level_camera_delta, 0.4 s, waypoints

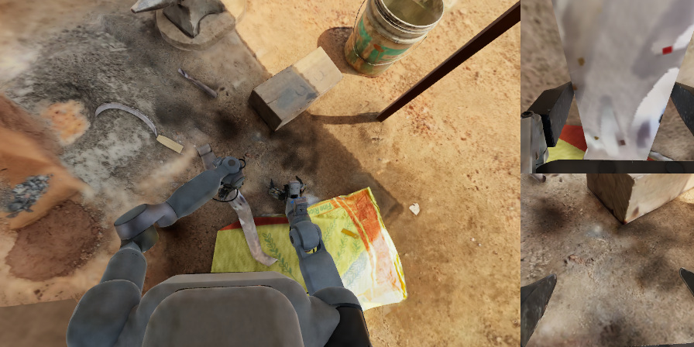R 208 1076 268, -12 58 80, 99 0 14, 101. L 0 1255 229, 3 99 -12, 77 5 64, 75. Camera 1320, 10 96 25, 99 -10 0

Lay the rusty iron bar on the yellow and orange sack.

L498503500500500500459
